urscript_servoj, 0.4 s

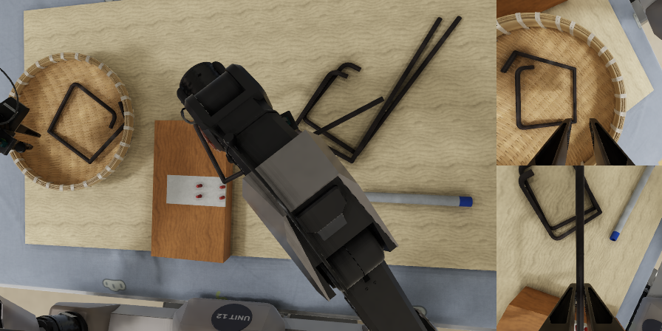R joints 39 129 -115 72 -6 104, 307 -100 120, -21 -2 -98, -88 -43 20, 8. L joints 4 113 -95 60 4 128, 355 358 136, -14 10 -99, -82 55 17, 20. Camera 297 -206 736, 0 22 -98, -2 -97 -22
servoj([0.6855, 2.2507, -2.0106, 1.2548, -0.1115, 1.8073]) # right
rq_move(233) # right
servoj([0.0653, 1.9680, -1.6576, 1.0410, 0.0650, 2.2356]) # left
rq_move(200) # left

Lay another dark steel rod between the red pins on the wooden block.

servoj([0.8757, 2.3479, -2.0969, 1.2055, -0.0677, 2.3412]) # right
rq_move(255) # right
rq_move(199) # left
